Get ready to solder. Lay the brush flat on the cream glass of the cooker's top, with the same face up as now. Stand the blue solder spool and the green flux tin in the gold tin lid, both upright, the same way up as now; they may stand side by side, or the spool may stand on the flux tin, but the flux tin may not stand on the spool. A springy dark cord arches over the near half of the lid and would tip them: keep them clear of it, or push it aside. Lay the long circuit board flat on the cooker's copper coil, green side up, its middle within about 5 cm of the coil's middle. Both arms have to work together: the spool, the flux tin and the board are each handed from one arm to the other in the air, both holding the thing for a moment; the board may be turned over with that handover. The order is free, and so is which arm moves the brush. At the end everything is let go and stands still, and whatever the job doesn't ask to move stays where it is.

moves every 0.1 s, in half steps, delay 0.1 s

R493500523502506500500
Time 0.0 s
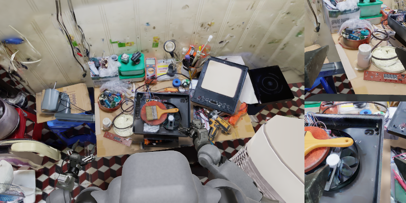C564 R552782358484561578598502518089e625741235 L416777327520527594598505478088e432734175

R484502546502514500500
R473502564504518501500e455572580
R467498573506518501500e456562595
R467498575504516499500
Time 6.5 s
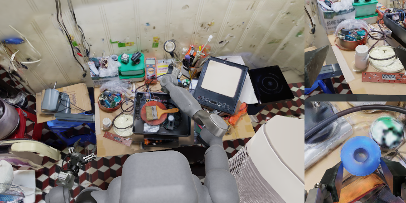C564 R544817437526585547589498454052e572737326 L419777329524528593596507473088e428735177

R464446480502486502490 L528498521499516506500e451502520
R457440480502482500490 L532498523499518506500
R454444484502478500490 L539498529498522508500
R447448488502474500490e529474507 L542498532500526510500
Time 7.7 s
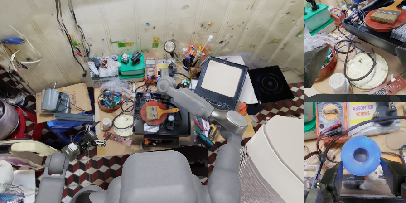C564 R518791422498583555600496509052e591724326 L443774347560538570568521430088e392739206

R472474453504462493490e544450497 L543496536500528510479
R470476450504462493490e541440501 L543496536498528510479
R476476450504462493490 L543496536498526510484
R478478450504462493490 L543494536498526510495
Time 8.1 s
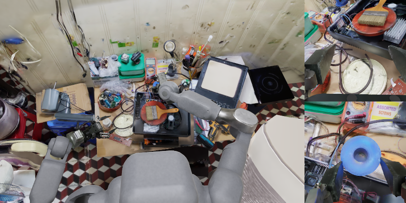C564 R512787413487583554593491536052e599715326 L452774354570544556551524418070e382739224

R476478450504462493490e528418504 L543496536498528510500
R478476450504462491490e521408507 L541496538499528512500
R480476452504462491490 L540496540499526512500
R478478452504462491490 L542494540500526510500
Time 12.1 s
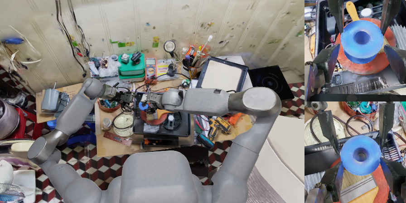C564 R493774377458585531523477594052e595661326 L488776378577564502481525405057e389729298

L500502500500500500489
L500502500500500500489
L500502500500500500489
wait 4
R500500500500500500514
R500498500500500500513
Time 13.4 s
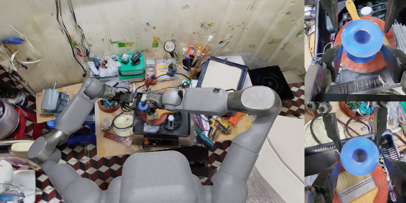C564 R493773378458585532524476594064e594658326 L487777378577564502482524405052e388729297

R537496527499530504500 L477508495496476499490
R533506534499534506500e503498497 L480508489496476499490
R532514538498536508500e497502503 L478508489496474499490
R538516541501536504500 L480504489497474497490
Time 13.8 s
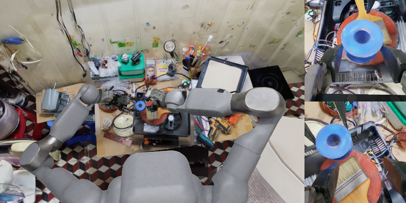C564 R499773383463583540545478587064e596658325 L482778378575564514499522402052e382728290

R537514543501538506500 L478506489495474497490
R534516538498538508500 L478506489497474497490
R534516540499538506500 L477506491496474499490
R532516540499536506500 L478508489494474499490
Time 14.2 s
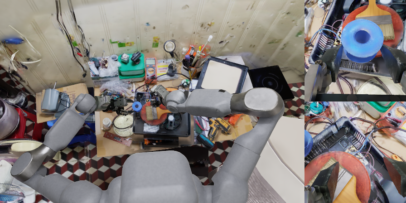C564 R507775392472582550567480571064e597661325 L477780377572564527519519404052e377727280

R532516540498536508500 L479506491497474497490
R532516542498538508500 L478508489497474497490
R534516542501538506500 L478506489494474499490
R532514542501536506500 L478506489494474499490
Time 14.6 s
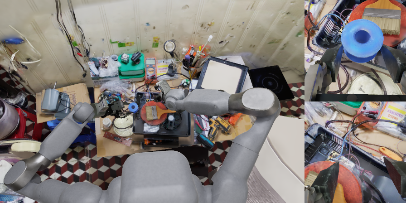C564 R514777400482581556585484550064e596665327 L472782376566564538538515409052e374726271

R531516538499536506500 L479504491496474499490e490502461
R532514542499538506500 L478508489496474499490
R532516542501536506500e495540513 L480506489497474497490
R532516542501536506500e495544513 L477508491497474497490
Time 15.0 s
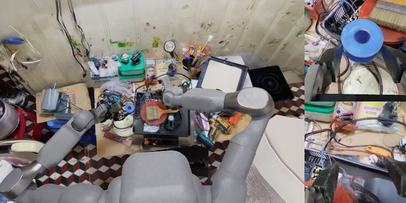C564 R521779408494580559596488526064e594670330 L466784375558565549555512418052e372726264

R532520538498538508500 L480510489496474499490
R532516542498538508500 L480512489496474499490
R532516542500538508500 L484514490495474497490
R534516542501538506500 L484516490495474497490e494490488
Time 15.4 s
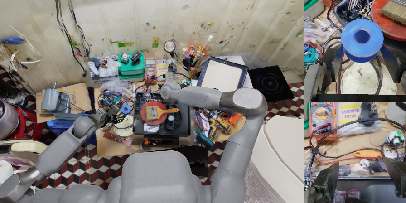C564 R528782415506581559600493500064e592677332 L461786374548566558571510430052e371726259

R534522540499538506500 L486518491496474499490e495490493
R534524540499538506500e483554513 L486520491496476499490
R538532539501538504500e483564513 L492526488494476499490
R537540535501538506500 L492528490494474499490
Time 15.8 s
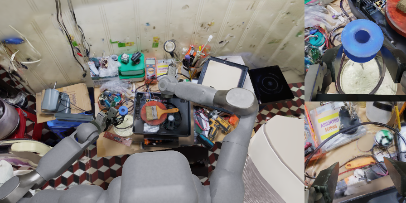C564 R535785423519581556596497473064e588684335 L457790373537567564583507445052e370726257

R537548529499538506500 L498528491497474497490
R541550530499538504500 L496532491497474497490e509520504
R540556523500534502500e470576506 L500538490495474497490e512522511
R541560519500530500500e471582502 L502542492494474499490
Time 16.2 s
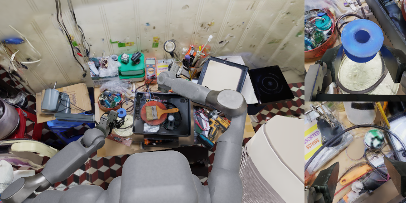C564 R542793430530581550586500449064e582694337 L455797371524569568593505463051e373731256

R533566509498528502500 L508540494497476497490
R527554508498524502500 L506536493497480497490
R523542507498518502500 L502530492496484499490e511516513
R515526505500510500500e486536497 L501516496498492500490e500500516
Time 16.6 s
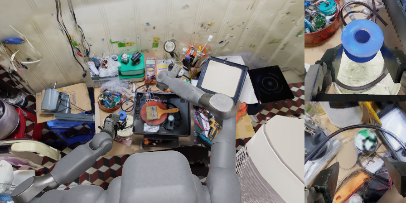C564 R548803432538582544576500435064e576705338 L455804370514570570598503478051e377738257

R512522503500508500500e489536495 L502512498498494500490
R508526500498510502500 L498514500498492500490
R512524501498510500500 L502514498498492498490
R510520500500508500500 L501514496498492500490
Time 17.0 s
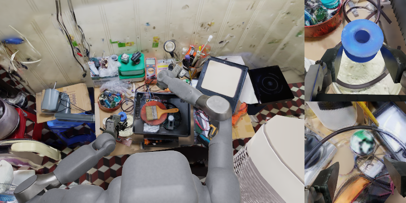C564 R551807434541582541572500430064e573710337 L455807370510571570599502484051e378740259

R508520500500508500500 L500512498498494500490e501500513
R510518500500506500500 L502512498498494500490e499496514
R508518502500506500500 L498508502
R508516502500506500500 L502508498500496500490
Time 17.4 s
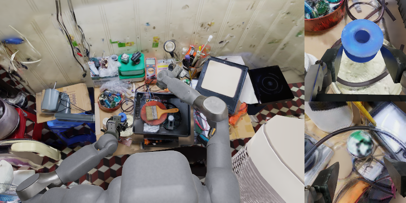C564 R553809434543581540568500427064e570712337 L455809370507572569599502488051e379741261

R502512500 L502504500
R500508498e499514496
R498506498e503512497
R499508494
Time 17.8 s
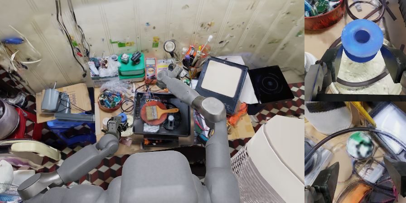C564 R553810435544581539567500426064e569714337 L455810370506572569599502490051e380741261

R503506497
R503504497
R500504498
hold
hold
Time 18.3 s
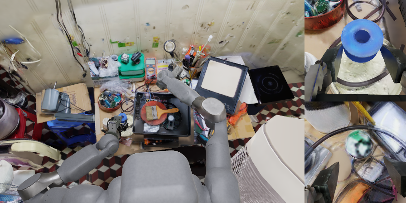C564 R553811434544581539567500425064e569715337 L455810370506572569599502490051e380742261

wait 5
R507516506 L500516502
R514534511 L499530506
R520544513 L499542506
R522540513 L497540503
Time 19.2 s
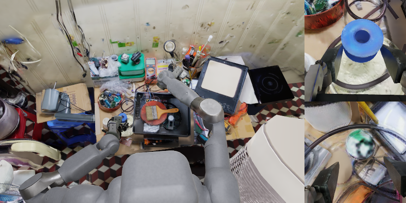C564 R554815436543581539567500426064e567717336 L455813371506572570599502490051e381743261

R518534512 L498536502
R513520507 L498522500
R509514504 L500518500
R510514508 L502516500
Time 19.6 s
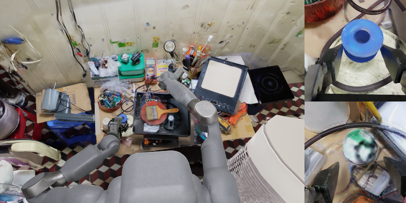C564 R557821438543581539567500425064e562721336 L455819371505572569599502490051e382744262

R510516508 L500518498
R509514506 L500516498
R509512506 L500514498
R509512506 L502514498
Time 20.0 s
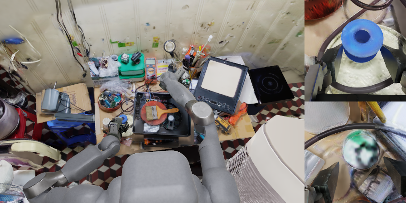C564 R558823439543582539567500426064e558723335 L455822371505572569599502490051e383745262

R509512504 L500514498
R505508503 L500510498
R504502501500500500476 L500506498500500498517
R502500500500500500476 L502502498500500498517
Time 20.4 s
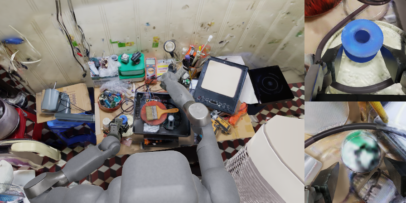C564 R559825440543582538567500425061e555724334 L455824371506572569599502490052e383746262

R502498500500500500482 L500502498500500500514
R502498502500500500491 L498502498498500500505
R502498502500500500491
R502498502500500500491
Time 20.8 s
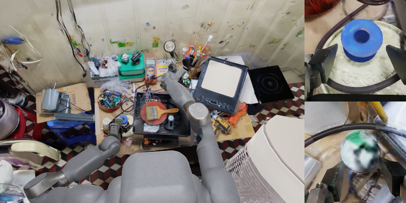C564 R560825440543582538567500425050e556724335 L455824371506572569599502490067e383746261

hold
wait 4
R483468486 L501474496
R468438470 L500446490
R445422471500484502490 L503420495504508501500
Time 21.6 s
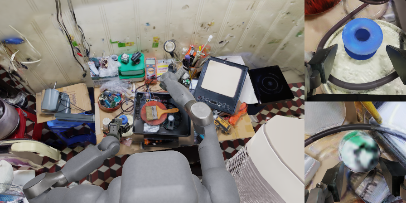C564 R559822438545581538566499425050e560722335 L455821370506573568599502490067e382744261

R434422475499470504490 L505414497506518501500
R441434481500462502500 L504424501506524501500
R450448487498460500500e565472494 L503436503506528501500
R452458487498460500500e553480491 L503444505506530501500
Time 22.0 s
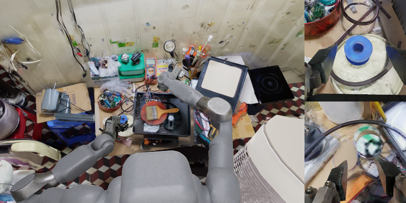C564 R548808434535582545579499439041e575712336 L455807369515571569597503477067e376736260

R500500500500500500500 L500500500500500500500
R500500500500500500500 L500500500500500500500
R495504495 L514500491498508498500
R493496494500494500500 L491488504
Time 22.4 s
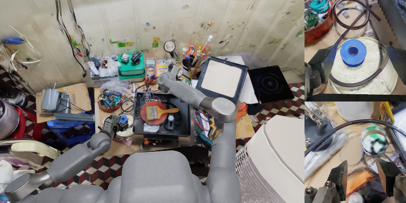C564 R545806433531582547585498447041e579711336 L456804369520571568595502470067e374731259

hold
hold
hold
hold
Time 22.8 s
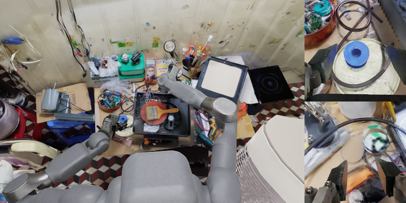C564 R544805433531582548585498448041e580711336 L455803369520570568595503469067e373730259

R516510500494504499524
R529520500490508500524
R531520501492508500518
R525520499492508498506
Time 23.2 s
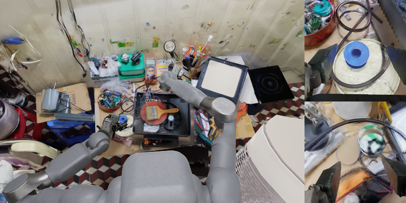C564 R548807433532584544584496446061e579711336 L456803369520570568595503469067e373730259

R517518496492506498500
R515516497494504501500
R515514497496504501500
R513514497496504501500
